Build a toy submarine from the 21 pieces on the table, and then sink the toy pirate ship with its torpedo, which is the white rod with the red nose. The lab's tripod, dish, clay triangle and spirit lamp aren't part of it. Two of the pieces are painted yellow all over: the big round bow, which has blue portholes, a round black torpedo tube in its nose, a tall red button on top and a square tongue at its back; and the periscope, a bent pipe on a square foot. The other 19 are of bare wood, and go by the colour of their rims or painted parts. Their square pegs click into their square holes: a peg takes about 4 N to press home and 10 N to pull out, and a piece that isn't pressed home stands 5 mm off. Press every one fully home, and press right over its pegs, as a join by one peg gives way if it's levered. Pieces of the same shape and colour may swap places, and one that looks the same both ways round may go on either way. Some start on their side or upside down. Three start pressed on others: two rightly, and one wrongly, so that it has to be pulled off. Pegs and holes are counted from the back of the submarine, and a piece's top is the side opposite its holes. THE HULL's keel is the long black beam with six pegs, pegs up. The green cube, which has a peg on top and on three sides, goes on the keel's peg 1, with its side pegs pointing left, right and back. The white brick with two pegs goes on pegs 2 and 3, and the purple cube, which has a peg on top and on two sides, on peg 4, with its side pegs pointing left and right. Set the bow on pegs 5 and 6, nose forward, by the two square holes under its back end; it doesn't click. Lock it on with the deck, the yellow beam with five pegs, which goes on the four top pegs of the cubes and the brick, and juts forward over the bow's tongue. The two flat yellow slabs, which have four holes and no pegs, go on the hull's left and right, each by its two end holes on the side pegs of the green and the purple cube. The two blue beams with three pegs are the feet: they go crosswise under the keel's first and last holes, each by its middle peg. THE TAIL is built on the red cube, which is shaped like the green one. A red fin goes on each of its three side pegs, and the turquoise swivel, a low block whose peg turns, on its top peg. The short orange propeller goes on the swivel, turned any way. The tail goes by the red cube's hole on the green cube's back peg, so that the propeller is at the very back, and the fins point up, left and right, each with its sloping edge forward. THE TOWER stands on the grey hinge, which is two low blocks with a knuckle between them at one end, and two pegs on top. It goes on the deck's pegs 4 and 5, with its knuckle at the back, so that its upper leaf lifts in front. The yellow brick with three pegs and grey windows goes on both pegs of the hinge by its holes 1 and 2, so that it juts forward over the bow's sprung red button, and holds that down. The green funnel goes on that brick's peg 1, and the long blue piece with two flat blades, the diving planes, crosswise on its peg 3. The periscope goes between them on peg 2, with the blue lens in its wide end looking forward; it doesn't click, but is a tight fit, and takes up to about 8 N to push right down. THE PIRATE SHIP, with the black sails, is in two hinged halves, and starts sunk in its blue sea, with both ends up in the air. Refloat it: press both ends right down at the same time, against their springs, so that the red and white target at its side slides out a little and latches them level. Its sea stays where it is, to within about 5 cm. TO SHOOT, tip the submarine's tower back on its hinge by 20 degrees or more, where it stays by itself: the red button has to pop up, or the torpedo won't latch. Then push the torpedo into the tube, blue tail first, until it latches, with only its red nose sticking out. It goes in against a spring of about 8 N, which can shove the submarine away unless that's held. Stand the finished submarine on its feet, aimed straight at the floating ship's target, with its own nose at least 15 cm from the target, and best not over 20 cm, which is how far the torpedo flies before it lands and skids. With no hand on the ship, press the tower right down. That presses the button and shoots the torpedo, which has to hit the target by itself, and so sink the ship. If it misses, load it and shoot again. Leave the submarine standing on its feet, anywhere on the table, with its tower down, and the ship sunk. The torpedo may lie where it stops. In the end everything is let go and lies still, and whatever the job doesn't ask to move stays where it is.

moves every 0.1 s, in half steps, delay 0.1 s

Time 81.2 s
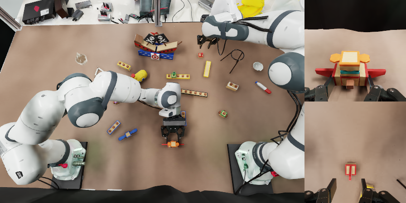C571 R578713416500600500600500494048e611600310 L519733261499550413400500501063e430623296

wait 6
L500480500
L500458500
L496436502516504501490
L490418505531506501490
L479426508558510502490
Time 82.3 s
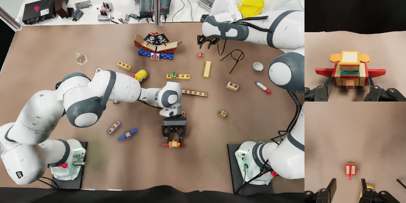C571 R578713416500600500600500494048e611600310 L521730262500551414400502501063e429620294

L470442507582516502490
L462458504595518499490
L456466505602520496490
L453472510601524491490
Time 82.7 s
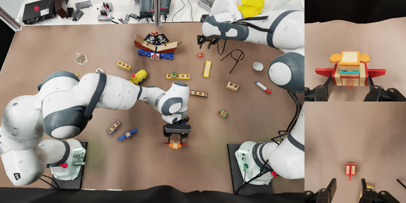C571 R578713416500600500600500494048e611600310 L521723262495578437400502510063e427603284

L452474519599528487490
L453476525585540483490
L457476527572552480490
L460476529560562477490
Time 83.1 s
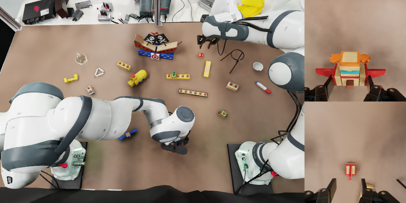C571 R578713416500600500600500494048e611600310 L518721261494598481404500529063e422589266

L463478531552566474490
L463478531557558467490
L462478530561550461490
L461480520557536456490
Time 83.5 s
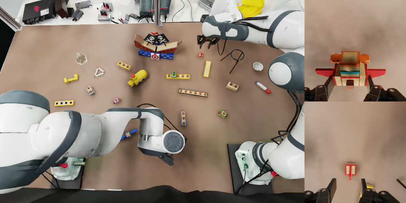C571 R578713416500600500600500494048e611600310 L515721265508599511419500559063e417583258

L464480508547524459490
L470480502532514468490
L481496504520506477490
L492514509514504483490
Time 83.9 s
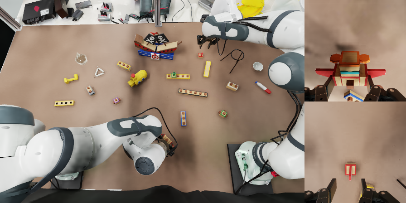C571 R578713416500600500600500494048e611600310 L510722266527591530428498570063e414580249

L500524514508500488490
L504534517504498493490
L511522516503498495490
L518506516503498495490
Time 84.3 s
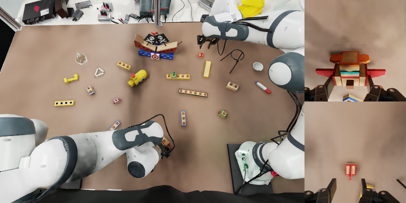C571 R578713416500600500600500494048e611600310 L507726265532588534430499571063e416582244

L525490516504500493490
L529482514504500493490
L527478513503500492490
L526480514503498492490
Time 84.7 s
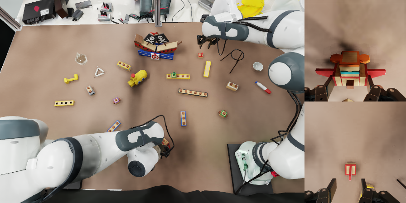C571 R578713416500600500600500494048e611600310 L506730265532589534430498571063e418584243

L521484511504498493490
L513490506
L506498502
hold
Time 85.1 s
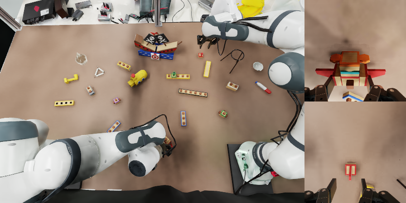C571 R578713416500600500600500494048e611600310 L509727267535587535429500571063e417583242

L498504503
L500502504
L500500504
hold
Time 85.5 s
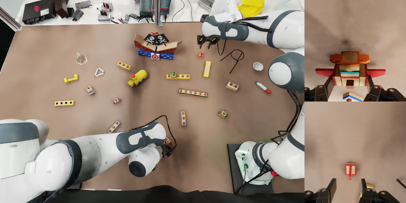C571 R578713416500600500600500494048e611600310 L509727267535587535429499571063e418584241

hold
L499504502
L497508501
L497512501
L499516502
L500516500
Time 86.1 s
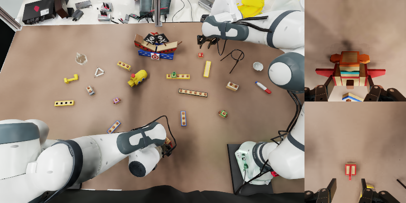C571 R578713416500600500600500494048e611600310 L509728267534587536429499571063e418584241

L501514498
L502512497
L503510495
L503508495
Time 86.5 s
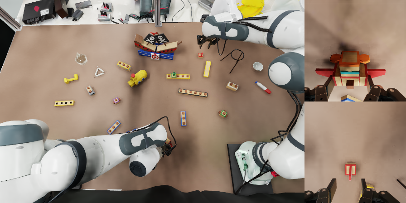C571 R578713416500600500600500494048e611600310 L509730268534587537429498570063e419585241

L502508494
L502506494
L500506493
L500506493
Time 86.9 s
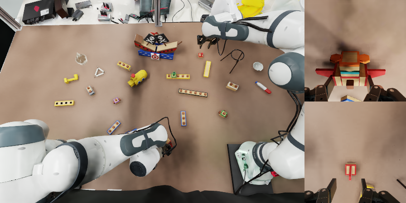C571 R578713416500600500600500494048e611600310 L509731268534586537429498570063e420586240

L500506493
L500506493
L500506493
L500506493
L500506493
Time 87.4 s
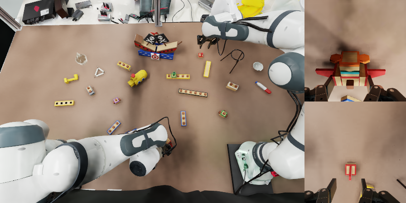C571 R578713416500600500600500494048e611600310 L509731268534587537429499570063e420586240

L500506493
L500504493
L500504493
Re500500500 L500504493
Re500500500 L499504494
Re500500500 L499504494
Re500500500 L499504494
L499504494
L499504494
L499504494
L499504494
L499504494
L499504494
L499504494
L499504494
R500512500500500500482 L499504494
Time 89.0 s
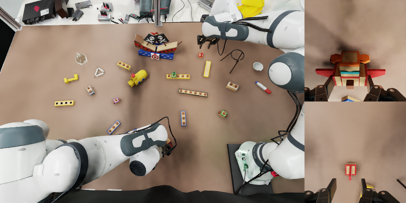C571 R578713416500600500600500494048e611600310 L509731267535587536429499571063e420586240

R500526500500500500482 L499504494
R500536500500500500483 L499504494
R499542497 L499504494
R499542497 L499504494
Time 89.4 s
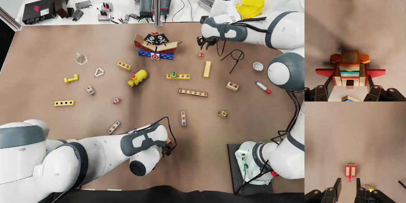C571 R578715416500600500600500494030e611601310 L509731267535587536429499571063e420586240

R499538497 L499504494
R499534497 L499504494
R499530497 L499504494
R499528497 L499504494
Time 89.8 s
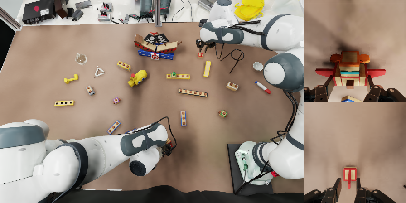C571 R578722416500600500600500494030e610604312 L509731267535587536429499571063e420586240

R501526498 L499504494
R501524498 L498504496
R501522498 L498504496
R501516498 L498504496
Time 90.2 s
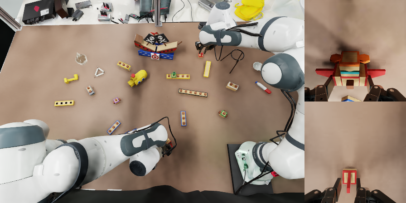C571 R578726415500600500600500494030e610606313 L509731267535587536429499571063e420586240

R500514500 L499504494
R500512500 L498504496
R500512500 L498504496
R500512500 L498504496
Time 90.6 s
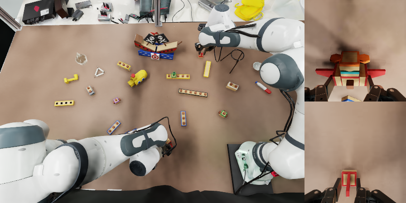C571 R578729415500600500600500494030e610607314 L509731267535587536429499571063e420586240

R500512500 L498504496
R500508500 L498504496
R500506500 L498504496
L498504496
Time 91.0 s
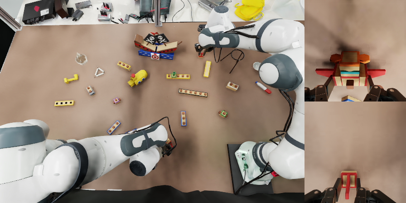C571 R578730415500600500600500494030e610608314 L509731267535587536429499571063e420586240

L498504496
L498504496
R499498502500500500469 L498504496
R499498502500500500469 L498504496
